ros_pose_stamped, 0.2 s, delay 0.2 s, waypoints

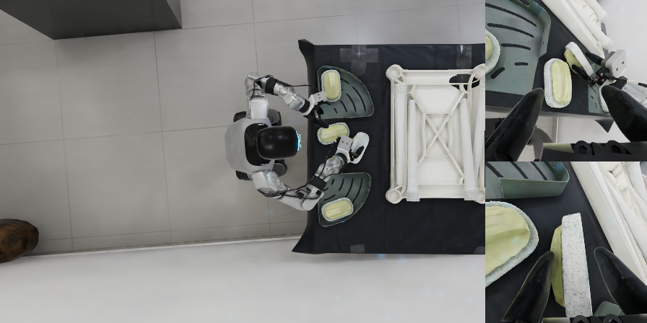R 394 -37 51, 68 41 -61, 74 -43 52, 52. L 264 88 123, 73 -45 -52, 5 -71 70, 77. Camera -5 -26 1987, -4 -2 -100, 99 -9 -4
right_pose: {position: {x: 0.3940, y: -0.0366, z: 0.0507}, orientation: {x: 0.723, y: 0.533, z: 0.438, w: 0.039}}
right_gripper: {position: 0.0519}
left_pose: {position: {x: 0.2645, y: 0.0885, z: 0.1229}, orientation: {x: 0.853, y: 0.173, z: 0.358, w: 0.339}}
left_gripper: {position: 0.0767}

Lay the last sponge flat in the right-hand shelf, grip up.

right_pose: {position: {x: 0.3962, y: -0.0393, z: 0.0505}, orientation: {x: 0.723, y: 0.536, z: 0.433, w: 0.047}}
right_gripper: {position: 0.0000}
left_pose: {position: {x: 0.2645, y: 0.0888, z: 0.1233}, orientation: {x: 0.853, y: 0.171, z: 0.358, w: 0.338}}
left_gripper: {position: 0.0778}
